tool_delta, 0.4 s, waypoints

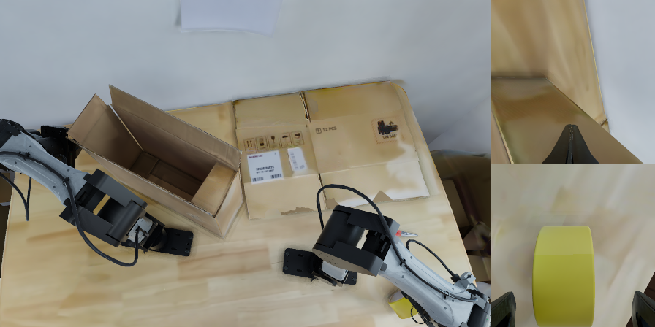R 425 852 -23, 23 96 15, 56 -1 -83, 78. L -418 760 350, 19 82 54, 11 -56 82, 0. Camera 970, 0 93 36, 100 0 0

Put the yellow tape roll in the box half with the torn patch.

R494492524502499503501 L500500500500500500500
